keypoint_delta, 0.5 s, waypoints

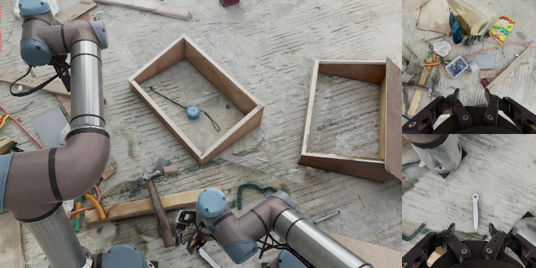R 19 1219 400, -3 100 0, -75 -2 -66, 88. L -447 969 856, 0 100 0, -51 0 86, 69. Camera 1305, 0 83 56, 100 0 0

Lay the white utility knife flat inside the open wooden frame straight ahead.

R500519470503497505511502496 L500500500498500504502499496
